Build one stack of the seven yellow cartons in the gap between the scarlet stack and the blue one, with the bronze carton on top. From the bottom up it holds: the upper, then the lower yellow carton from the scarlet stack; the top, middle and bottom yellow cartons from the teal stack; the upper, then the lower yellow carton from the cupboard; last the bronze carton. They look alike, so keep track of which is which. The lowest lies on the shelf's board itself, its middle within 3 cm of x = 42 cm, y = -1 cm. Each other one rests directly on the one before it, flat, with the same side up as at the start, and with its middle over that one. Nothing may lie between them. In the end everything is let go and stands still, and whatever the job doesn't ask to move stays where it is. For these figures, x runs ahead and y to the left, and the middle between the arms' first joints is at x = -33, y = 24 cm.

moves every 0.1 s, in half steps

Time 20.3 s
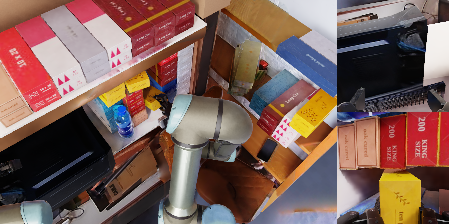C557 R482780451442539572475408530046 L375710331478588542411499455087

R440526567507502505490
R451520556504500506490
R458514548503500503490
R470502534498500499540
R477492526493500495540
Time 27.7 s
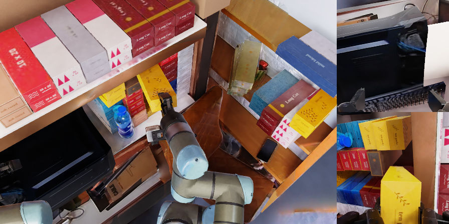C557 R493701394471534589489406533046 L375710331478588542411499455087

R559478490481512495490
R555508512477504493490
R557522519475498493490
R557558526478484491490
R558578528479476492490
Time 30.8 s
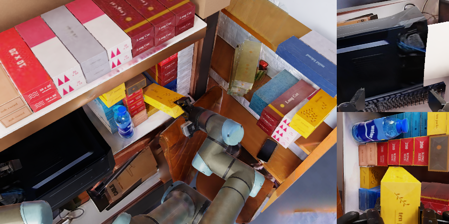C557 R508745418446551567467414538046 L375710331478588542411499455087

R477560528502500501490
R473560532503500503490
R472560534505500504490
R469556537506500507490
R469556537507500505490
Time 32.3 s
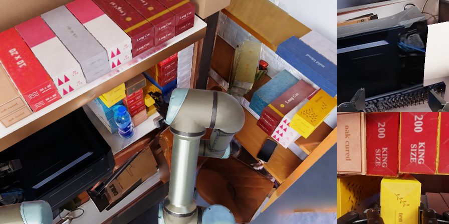C557 R477778455439524576483403518046 L375710331478588542411499455087

R472502534497502501540
R480490524494500500540
R488482515489500496540
R491480512486500491533
R495512507476500480521
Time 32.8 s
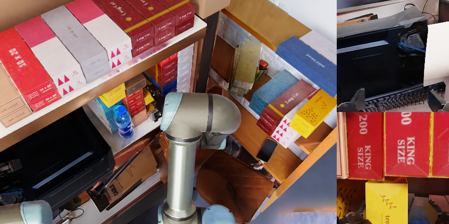C557 R473777460440530574481405524079 L375710331478588542411499455087

R500544506468500473508
R503568503464500471500
R503568503468500473500
R512546492479500481486
R519522479491500490486
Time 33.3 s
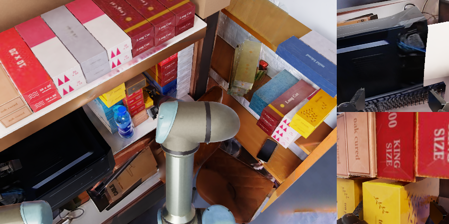C557 R474789460449559563463420546080 L375710331478588542411499455087

R530506466498500499487
R534504462
R524500475
R510498491
hold
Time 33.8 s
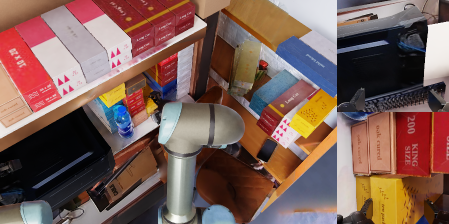C557 R479790454449560562463420547073 L375710331478588542411499455087

hold
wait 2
R508476486507498492507
R518454470516494485507
R522418446531488473506
R522398438541484466500
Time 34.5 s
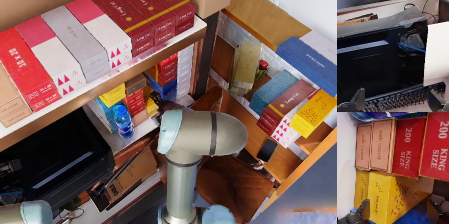C557 R481783449452558566454419538080 L375710331478588542411499455087

R503382430549478461507
R485384432550474459508
R460386436552470458507
R451386438553468456500
R442386439553468456500
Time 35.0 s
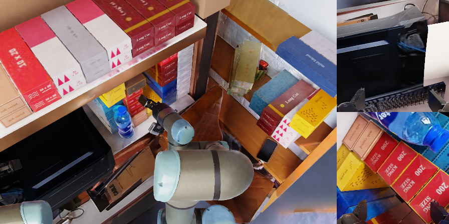C557 R475753433453542578424436489087 L375710331478588542411499455087

R441386441553468456500
R437386440552470458500
R437386440552472458500
R437386440554474459500
R437386440554474459500
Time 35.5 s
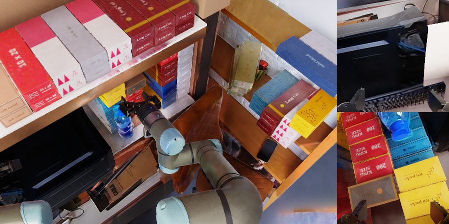C557 R462729420447527580416473453087 L375710331478588542411499455087

R449408449544480468500
R460428459533486476500
R482466480517494489500
R492484493506496496500
hold
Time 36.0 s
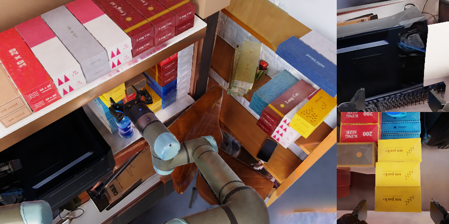C557 R455714413442517580419500441087 L375710331478588542411499455087

hold
hold
hold
R487502518500502500500
R471502536500506500500
R457504546500506500500
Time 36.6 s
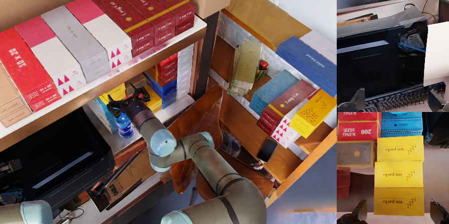C557 R451715417444518581418500443087 L375710331478588542411499455087

R457504546500506500500
R468504535
R476502525
R492500514500498500500
R500500511500496500500
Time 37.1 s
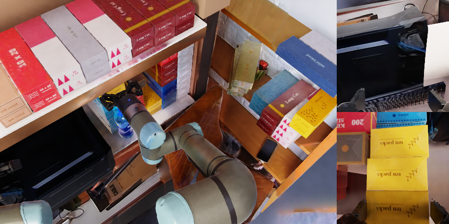C557 R446715424445517582417500444087 L375710331478588542411499455087

R506500507500490500500
R503500503500486500500
R502502505500484500500
R500502506500484500500
R496502511501486498500
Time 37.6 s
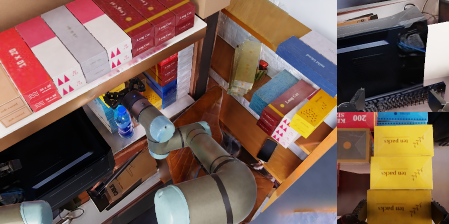C557 R446715425436517575424500435087 L375710331478588542411499455087

R492502514501488498500
R493502512
R495502507
R499502502498500499487
R500500500500500500487
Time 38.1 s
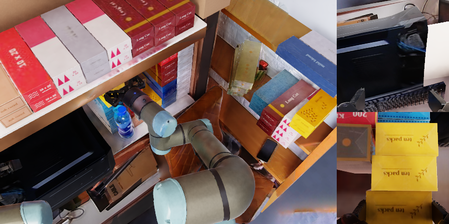C557 R445715427434517573426501432086 L375710331478588542411499455087

R512500485500500500488
R521500474500500500490
R539500455498502499490
R547500445500502500490
R546500447
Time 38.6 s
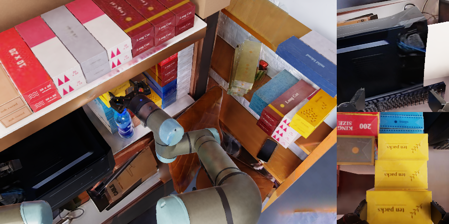C557 R451715420434518573426500433084 L375710331478588542411499455087

R538500457
R519500477498500499514
R509502488
R505516493
R511528487501500503500
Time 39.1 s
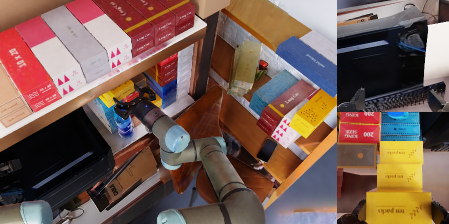C557 R457716414434517573426501433088 L375710331478588542411499455087

R518536481
R519536479501500503500
R519518477488502519486
R519500477475506538486
R518484481455510562488
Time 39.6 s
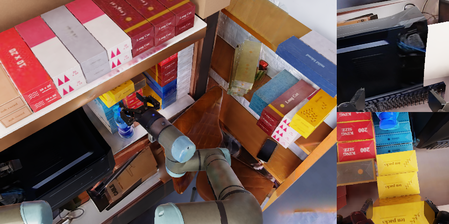C557 R460721410434514573425488435073 L375710331478588542411499455087

R515482484445512571500
R508484490441510576488
R504486495444508573488
R500488500446506576489
R500490500443506577500
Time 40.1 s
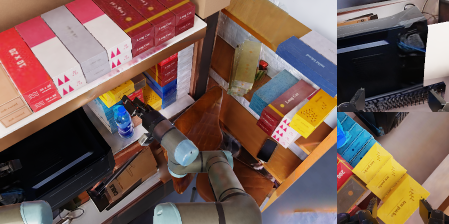C557 R462717408433506574453420464062 L375710331478588542411499455087

R500490500444506575500
R500492500448504570500
R500494500456502558500
R498496499464500549500
R500496500479500526500
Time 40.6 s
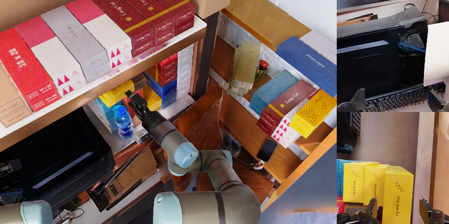C557 R462715408433500574495400496062 L375710331478588542411499455087

R500500500491500512500
hold
hold
hold
hold
R479502522
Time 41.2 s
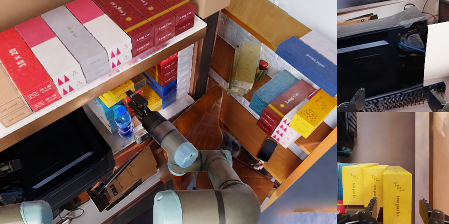C557 R462715408433500574500400500062 L375710331478588542411499455087

R459500546
R446500557
R455500551
R472500528498498499460
R489500511500498500460
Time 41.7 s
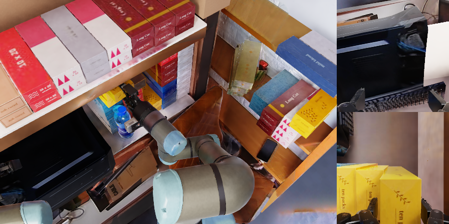C557 R453715418433500574500400500053 L375710331478588542411499455087

R499500497500500500460
R500500500500500500460
R500500500500500500460
R500500500500500500460
hold
